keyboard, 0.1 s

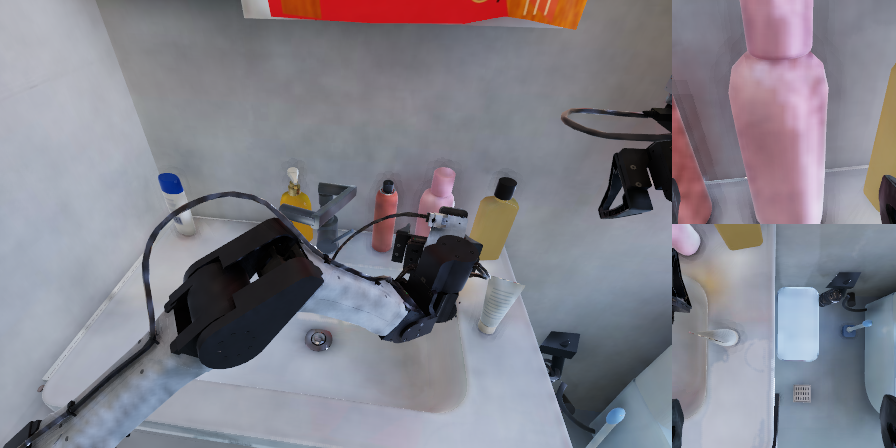R 368 248 327, 5 90 44, 99 0 -10, 98. L 186 439 504, 21 9 97, 98 3 -22, 97. Camera 554, 0 63 77, 100 0 0

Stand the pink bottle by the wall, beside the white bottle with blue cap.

L> r1
